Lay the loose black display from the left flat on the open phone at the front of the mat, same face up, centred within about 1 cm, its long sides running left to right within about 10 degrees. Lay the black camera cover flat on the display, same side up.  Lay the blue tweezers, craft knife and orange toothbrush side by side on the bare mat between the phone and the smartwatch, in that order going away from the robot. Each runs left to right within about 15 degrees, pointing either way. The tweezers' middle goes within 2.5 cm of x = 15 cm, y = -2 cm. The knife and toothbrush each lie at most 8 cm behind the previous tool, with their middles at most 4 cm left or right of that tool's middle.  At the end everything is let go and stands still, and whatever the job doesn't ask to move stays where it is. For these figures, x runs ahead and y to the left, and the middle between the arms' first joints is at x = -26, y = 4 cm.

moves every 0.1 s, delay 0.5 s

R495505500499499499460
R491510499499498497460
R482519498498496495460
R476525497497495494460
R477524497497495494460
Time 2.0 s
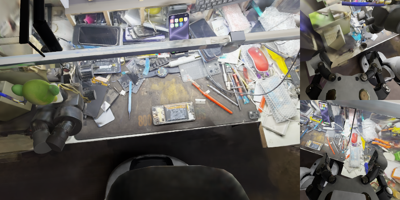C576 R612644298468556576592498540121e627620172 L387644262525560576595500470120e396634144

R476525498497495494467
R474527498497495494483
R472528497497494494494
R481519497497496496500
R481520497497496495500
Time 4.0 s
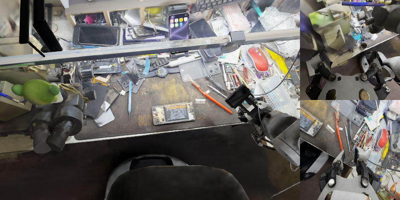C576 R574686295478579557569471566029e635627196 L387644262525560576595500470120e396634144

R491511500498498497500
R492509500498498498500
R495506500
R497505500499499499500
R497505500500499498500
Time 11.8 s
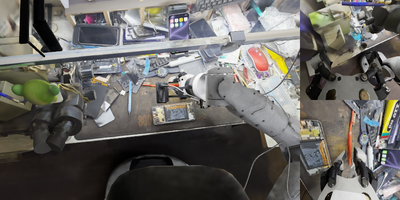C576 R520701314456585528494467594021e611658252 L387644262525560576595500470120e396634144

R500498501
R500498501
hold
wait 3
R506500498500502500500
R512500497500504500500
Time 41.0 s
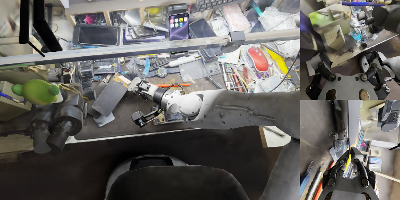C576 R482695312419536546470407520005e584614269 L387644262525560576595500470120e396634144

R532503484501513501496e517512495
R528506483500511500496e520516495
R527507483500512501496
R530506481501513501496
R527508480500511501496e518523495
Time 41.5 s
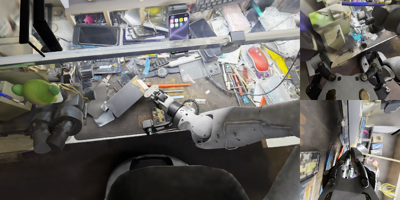C576 R496695308428533561477406524005e591613267 L387644262525560576595500470120e396634144

R527508480500511501496e524531491
R530507480500514501496
R526507481499512501496
R525507480500511501496e525536483
R530507480501513501496e537550469
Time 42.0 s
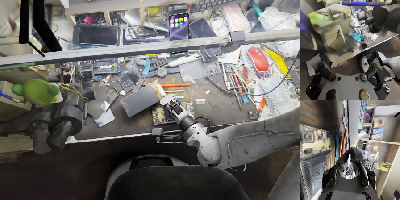C576 R512696301445528579486404524005e598620265 L387644262525560576595500470120e396634144

R529509481499513502496
R528509481499512501496
R530509480499513501496e532552437
R521509485497509501496e519533455
R510515487496504500496
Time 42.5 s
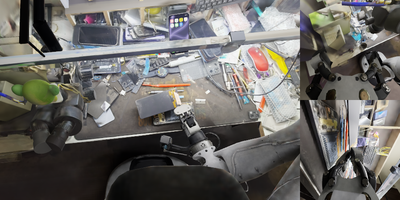C576 R527697293463523590492403522004e608636259 L387644262525560576595500470120e396634144

R504515487
R504513491e503513484
R502511495e503512484
R501511497498501500496
R501506498498501500514
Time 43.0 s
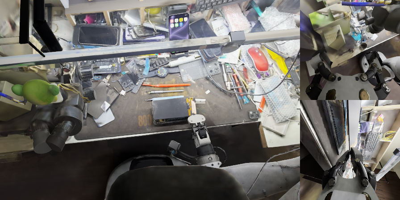C576 R539700285480521596498402521004e623657238 L387644262525560576595500470120e396634144

R500499499499500501505e503505489
R499499499e503505489
R501501498
hold
hold
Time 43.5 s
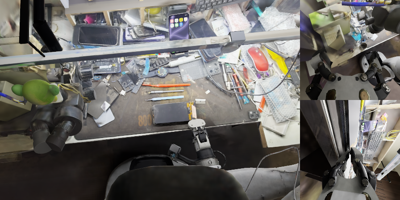C576 R540705283481523595498403523005e624661233 L387644262525560576595500470120e396634144

hold
R500501499499493501500
R500500499498485503500
R505500501497484503500
R506499502497485504500
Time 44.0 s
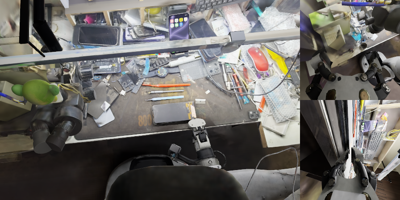C576 R540705283480523595499403523008e625661229 L387644262525560576595500470120e396634144

R506498503494486504505
R507499504491487503505
R507497505489489503507
R507497506488491503505
R505496506487494502507
R504496506485496501505
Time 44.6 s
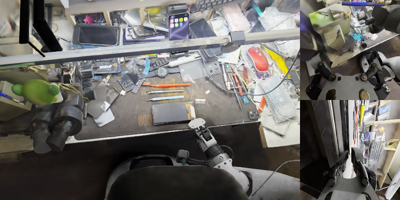C576 R538705282456525586499404527008e633648218 L387644262525560576595500470120e396634144

R502495504486497501500
R501496503489498501500
R501497501493499501500
R501498500496499501500
R501499498497499501500
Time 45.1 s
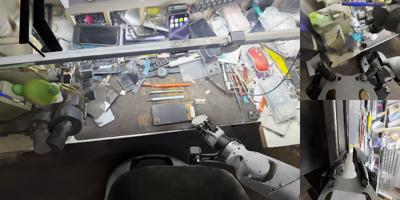C576 R540706282437543565496415552018e636638203 L387644262525560576595500470120e396634144

R502499497497499501500
R502497497
R501495498498500500500
R500496498
R500498501
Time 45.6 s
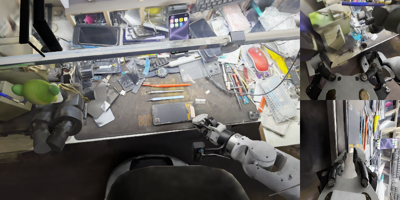C576 R540705281434552554495424565020e635637200 L387644262525560576595500470120e396634144

hold
hold
hold
hold
R502498503499501499500
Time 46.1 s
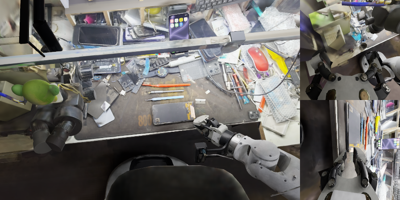C576 R540704280433553552494427568020e635636198 L387644262525560576595500470120e396634144

R505495506498502497500
R511489513495503492500
R516485519493504489500
R519483519494505488524
R524487514493505486524
R527492508492505486514
R529496505493505486500
R529498502492506486500
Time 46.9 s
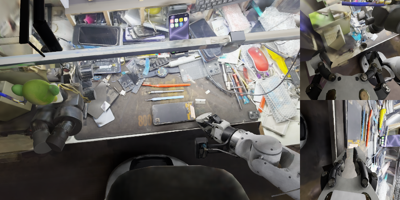C576 R544702283440563550491433574020e635637199 L387644262525560576595500470120e396634144

R529499501491506486500
R529499502491505486500
R529499502491505486500
R529499502492506486500
R529499501492506486500
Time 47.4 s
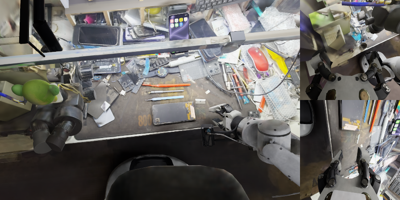C576 R558700287464583543483450585043e635637205 L387644262525560576595500470120e396634144

R529499500491505486500
R529500501490505486500
R527500501491505487500
R523501501493504489500
R523498501494504489500e495465517
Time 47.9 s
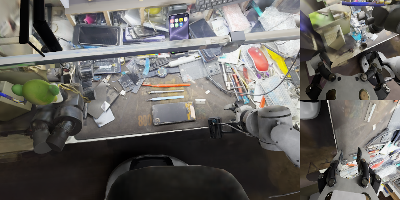C576 R574700287493595529483470594043e635638213 L387644262525560576595500470120e396634144

R522496502495504490500e494466515
R518496503497503492500
R513498501497503494500
R509500499497502496500
R508500500498501496500
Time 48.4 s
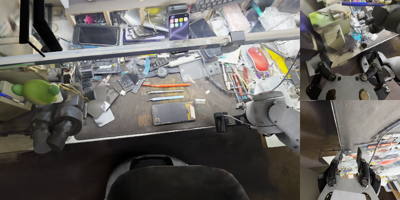C576 R587701286516598513486489598043e633633223 L387644262525560576595500470120e396634144

R506500500498501497500
R505500500498501497500e494483506
R506500500498501497500e493481506
R508499500498501497500
R505500500
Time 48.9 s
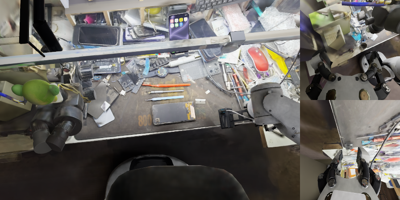C576 R594700286527596507489496599043e630623228 L387644262525560576595500470120e396634144

R502500500
Re497491501
Re497491501
R502500500
hold
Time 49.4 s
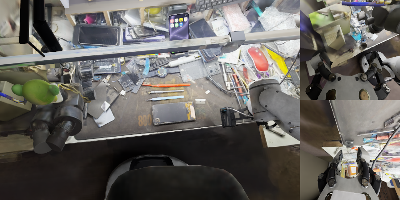C576 R596700286531595503491500600043e628617231 L387644262525560576595500470120e396634144

hold
hold
hold
hold
hold
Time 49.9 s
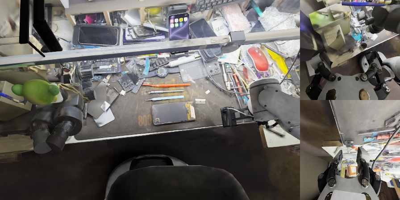C576 R597700286532595503491500600043e627615231 L387644262525560576595500470120e396634144

hold
R502504500
R503509500
R505517498500500500500
R507521498e497495504
